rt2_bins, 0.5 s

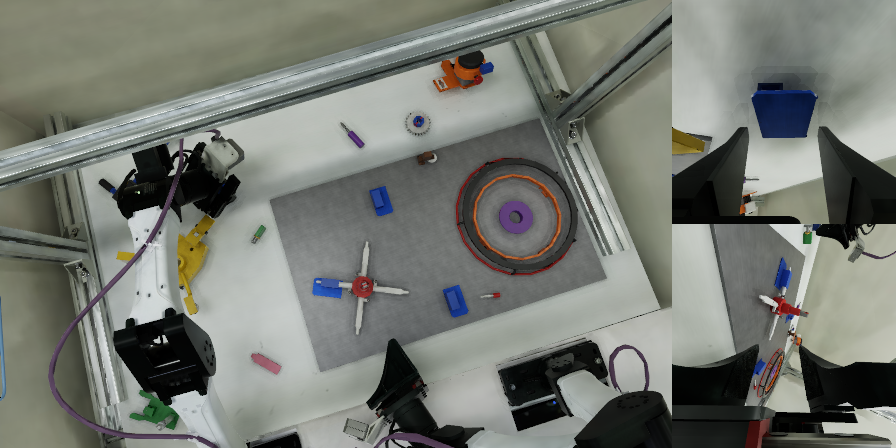R 132 -12 84, 88 27 -40, 37 16 91, 63. L 546 223 34, 30 -58 -76, 89 45 1, 59. Camera 233 70 956, 18 -5 -98, -28 -96 0

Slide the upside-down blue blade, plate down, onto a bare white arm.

0 128 128 128 128 128 128 67 128 128 128 128 128 128 255
